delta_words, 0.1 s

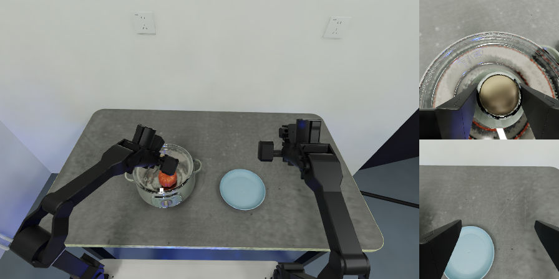R 252 542 454, -1 64 76, 100 1 0, 86. L -170 666 490, 26 79 56, 91 0 -42, 41. Camera 848, 2 74 67, 100 -2 0

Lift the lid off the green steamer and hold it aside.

L right 0 close 41
